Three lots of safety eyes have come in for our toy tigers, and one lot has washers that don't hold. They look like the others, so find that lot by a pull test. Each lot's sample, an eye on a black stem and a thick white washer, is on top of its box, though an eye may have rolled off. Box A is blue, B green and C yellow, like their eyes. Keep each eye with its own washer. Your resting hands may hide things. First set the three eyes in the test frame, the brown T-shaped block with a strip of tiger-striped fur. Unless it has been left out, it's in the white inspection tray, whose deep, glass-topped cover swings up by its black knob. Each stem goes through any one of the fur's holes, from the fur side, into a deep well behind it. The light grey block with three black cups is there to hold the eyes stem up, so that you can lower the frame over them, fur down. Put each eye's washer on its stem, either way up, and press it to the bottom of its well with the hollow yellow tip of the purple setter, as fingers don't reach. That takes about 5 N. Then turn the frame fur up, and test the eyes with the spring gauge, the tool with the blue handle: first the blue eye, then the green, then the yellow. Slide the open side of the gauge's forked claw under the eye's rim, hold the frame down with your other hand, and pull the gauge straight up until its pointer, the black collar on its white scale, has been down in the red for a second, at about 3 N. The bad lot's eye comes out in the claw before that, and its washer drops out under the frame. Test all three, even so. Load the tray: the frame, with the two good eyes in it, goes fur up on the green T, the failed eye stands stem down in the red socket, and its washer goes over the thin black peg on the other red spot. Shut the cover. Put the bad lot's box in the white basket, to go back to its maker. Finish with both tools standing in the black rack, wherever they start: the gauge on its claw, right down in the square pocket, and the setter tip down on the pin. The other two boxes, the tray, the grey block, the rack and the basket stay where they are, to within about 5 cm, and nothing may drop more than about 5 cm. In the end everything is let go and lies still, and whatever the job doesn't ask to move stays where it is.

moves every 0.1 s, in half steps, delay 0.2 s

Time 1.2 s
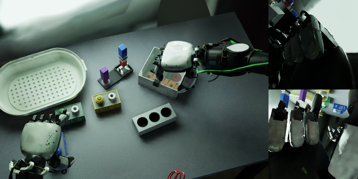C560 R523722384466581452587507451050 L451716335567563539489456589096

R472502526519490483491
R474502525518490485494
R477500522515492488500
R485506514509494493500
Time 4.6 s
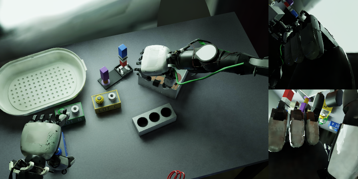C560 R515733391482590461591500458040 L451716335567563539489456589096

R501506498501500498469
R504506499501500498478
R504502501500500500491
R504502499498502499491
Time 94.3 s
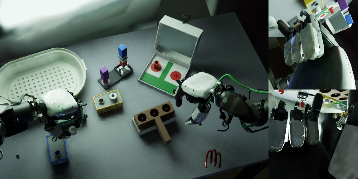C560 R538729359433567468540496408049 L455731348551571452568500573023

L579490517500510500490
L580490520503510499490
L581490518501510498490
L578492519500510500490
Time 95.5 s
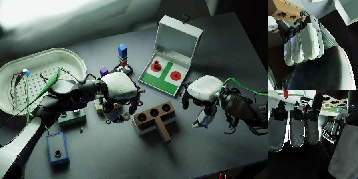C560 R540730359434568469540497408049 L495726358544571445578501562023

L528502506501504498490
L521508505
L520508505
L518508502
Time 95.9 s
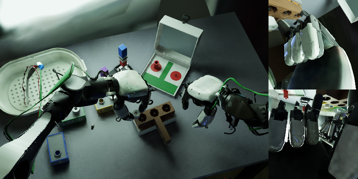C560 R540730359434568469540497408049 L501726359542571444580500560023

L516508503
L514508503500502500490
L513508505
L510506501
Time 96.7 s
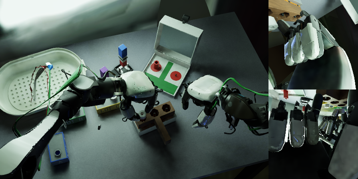C560 R540730359434568469540497408049 L505729360541571443581500559023

L500506500
L500512500
L501510498
L503510499
L502512501
L502510501
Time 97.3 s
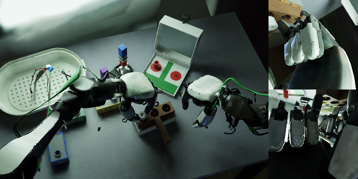C560 R540730359434568469540497408049 L505730360541572444581500559023

L500504500
hold
hold
hold
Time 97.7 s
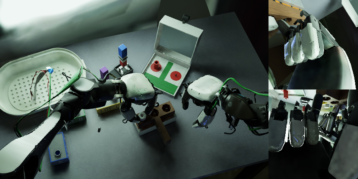C560 R540730359434568469540497408049 L505732360541571444581500559023

L502500501502500501517
L500500500502500501517
L500500500500500500514
L501500498500500500508
L501500498500500500506
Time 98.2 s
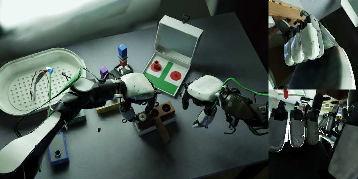C560 R540730359434568469540497408049 L504732360541572444580500560027

L500500500500500500505
L500500500500500500505
L500500500500500500505
R517498517503504497500 L500482500500500500505
R533496533506506494500 L497464501500500500505
R550494550510510491500 L486464514509504503505
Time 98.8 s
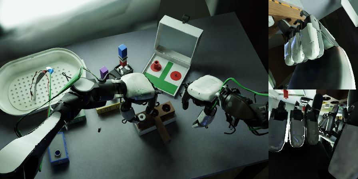C560 R540730359434568469539497408049 L505731360542571443580500560029

R558494559510512489500 L472474524514506507505
R559494557510512489500 L468482525516506510505
R557492556510510489500 L462492531517508512505
R557494556511510487500 L458498536521510512505
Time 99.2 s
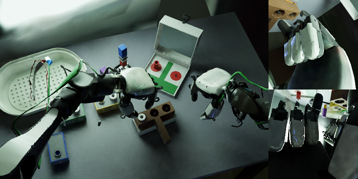C560 R550729369436574478533500406049 L502726363537576447583499556030

R557494556513512488500 L457504538521510512505
R557494556512512489500 L458506534519510513506
R557494556510510489500 L460506537521510514505
R557492556510510489500 L462504535519510511505
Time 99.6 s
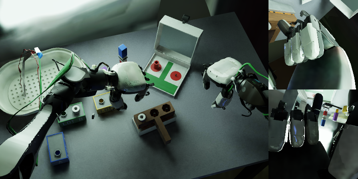C560 R560728378441580487527504404049 L494726370527586457586498551031

R534494535506506494500 L478502520511506506505
R514498514 L477502522511506506505
L474504527514508509505
L472504526514508509505
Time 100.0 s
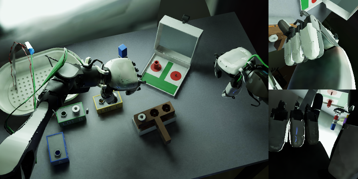C560 R567727386445583494523508403049 L488727375519592465589498546031

L475502523512506508505
L487502512507504505505
L493508508506502502505
L495512507504502501505
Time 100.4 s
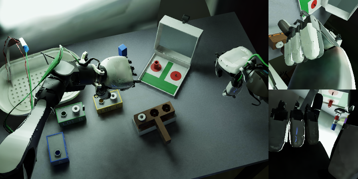C560 R567727386445583494523508403049 L483727379513595472591500542032

L494514506503502503505
L494514506
L496514505504502501500
L494516504504502501500
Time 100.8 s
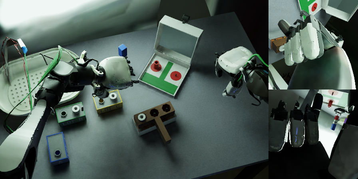C560 R567727386445583494523508403049 L482729381511596475591500541033

L495512502
L497506501
hold
hold
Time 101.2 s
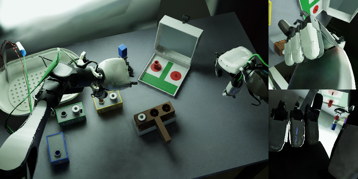C560 R567727386445583494523508403049 L480731381510597477592500540033

hold
L502508501
L500516500
L501524498
L501526498
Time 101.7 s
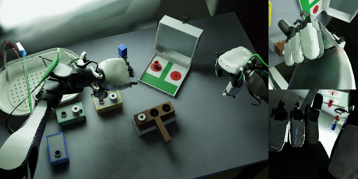C560 R567727386445583494523508403049 L481732382510597477592500540033

L503522499499502502500
L502512501
L502510501
L500514500
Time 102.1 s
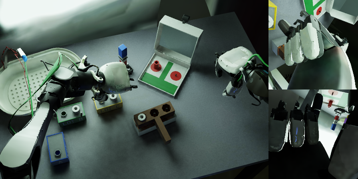C560 R567727386445583494523508403049 L481736381510597476592500539033

L498518499
L500516500
L502512501
L503506499
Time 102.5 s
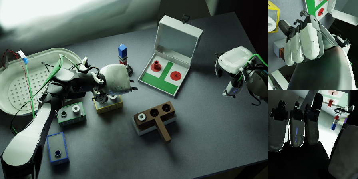C560 R567727386445583494523508403049 L481739381509597477592501539033

hold
hold
hold
L497500501500500500473
L497502501500500500473
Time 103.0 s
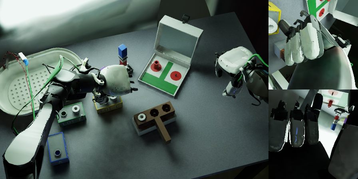C560 R567727386445583494523508403049 L481740381509597476592501539033

L500500500500500500481
L500500500500500500489
L500500500500500500489
L500500500500500500489
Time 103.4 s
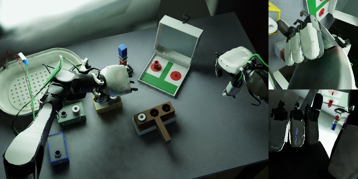C560 R567727386445583494523508403049 L481740381510597476592500539023

L503486499
L505470498
L531460492501506498490
L549456488503510499490
L550466486502510501490
L557476484502512501490
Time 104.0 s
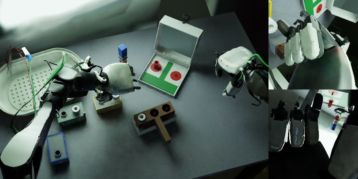C560 R567727386445583494523508403049 L485734380509597476593500537023

L566482481502514501490
L571484480500514500490
L573482479500514500490
L577482480503516499490
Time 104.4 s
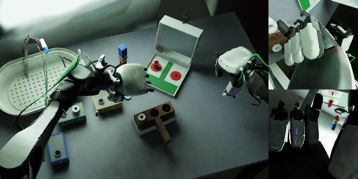C560 R567727386445583494523508403049 L496731376507597475596501529023

L574482482503516499490
L572484481501514498490
L564486482502512501490
L554488485502510501490
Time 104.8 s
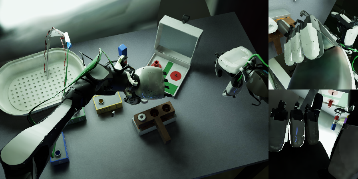C560 R567727386445583494523508403049 L509728372505597475598500521023

L546488489502508501490
L534490493501506498490
L527498495501506498490
L521504495
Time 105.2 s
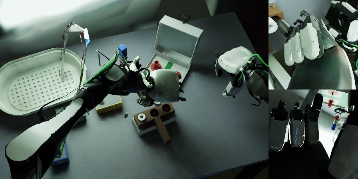C560 R567727386445583494523508403049 L518726370504597475599500515023

L519508494
L517508495500504500490
L517508495
L518506496
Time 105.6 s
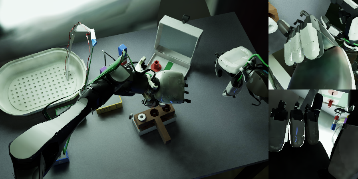C560 R567727386445583494523508403049 L521727369503597475599500513023

L514506496
L509504499
L504502499
hold
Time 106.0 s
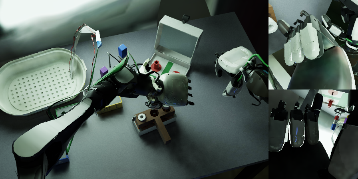C560 R567727386445583494523508403049 L523728368503597475599500512023

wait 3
L502504501500502500490
L504508501
L507510498
L503512499
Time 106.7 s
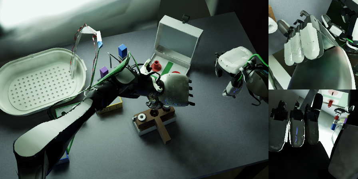C560 R567727386445583494523508403049 L524729369503597475599500511023

L500512500
L500512500
L500506500
hold
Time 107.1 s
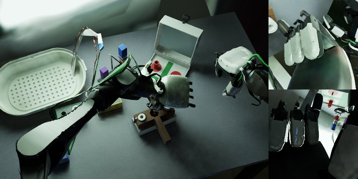C560 R567727386445583494523508403049 L524731368503597475599500511023

hold
hold
L500500500500502500517
L500500500500502500517
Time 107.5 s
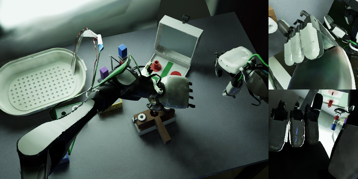C560 R567727386445583494523508403049 L524731368503597475599500511023

L501500498500500500513
L501500498500500500508
L500500500500500500506
L500500500500500500505
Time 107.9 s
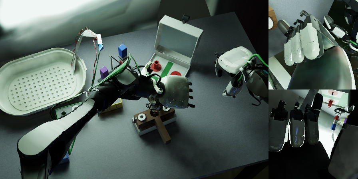C560 R567727386445583494523508403049 L524732369503597475599500511028

L500500500500500500505
L500500500500500500505
L498482499500500500505
L498464499500500500505
L470462502500494500505
L439470506496488499505
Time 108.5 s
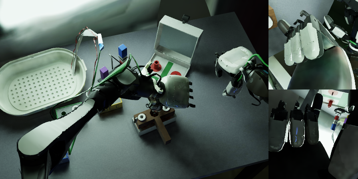C560 R567727386445583494523508403049 L525729368503596474599500511029

L427484504494486498505
L421492506494486498505
L420498504494484498505
L416502504492484497505
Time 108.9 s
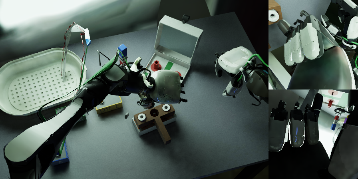C560 R567727386445583494523508403049 L514725368506596471598499517030

L439504504496488499500
L440504502496488499505
L432502501492486497505
L422504500491484497505
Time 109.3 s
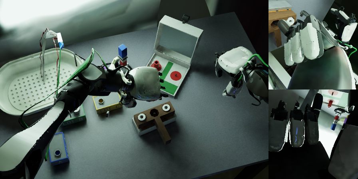C560 R567727386445583494523508403049 L501725369510595469596498526030

L437504503496488501500
L435504503496488501505
L432502501494486498505
L423504501492484497500
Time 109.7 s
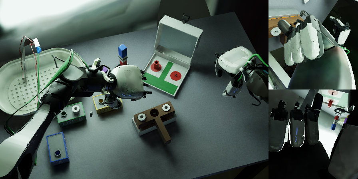C560 R567727386445583494523508403049 L490726369514593466594498534031

L440504502494488498500
L435502503496488499505
L432502501494486498505
L422504500492484497500
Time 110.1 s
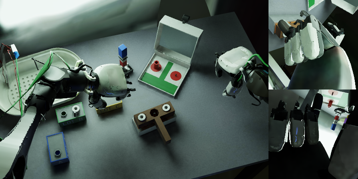C560 R567727386445583494523508403050 L478726370518591464591498542032

L442504503494488498500
L440502502494488498505
L442502501494488498505
L442504501494490498500
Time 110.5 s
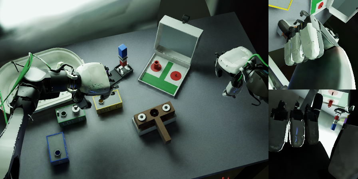C560 R567727386445583494523508403050 L466726370523590462587498549032

L449504501496490499500
L466502501496492499500
L477508500496496499500
L483512500498498499500
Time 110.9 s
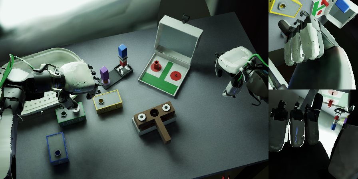C560 R567727386445583494523508403050 L456727370526588461583499555032

L485516501498498499500
L487512500
L489510500498496499500
L491510501
